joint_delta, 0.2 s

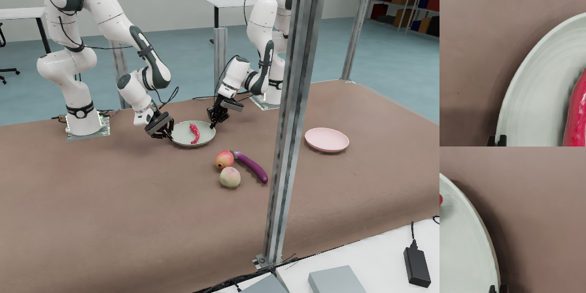R joints 33 13 22 -148 92 165 -46, 250 -150 31, -7 47 -88, 14 -87 -48, 5. L joints -24 24 -33 -154 5 197 -67, 213 68 32, 7 -45 -89, 14 -88 45, 5. Camera 1473 -339 775, -79 28 -55, 33 94 0

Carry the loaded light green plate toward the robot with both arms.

R500500500500502500498525 L500500500500500500500526
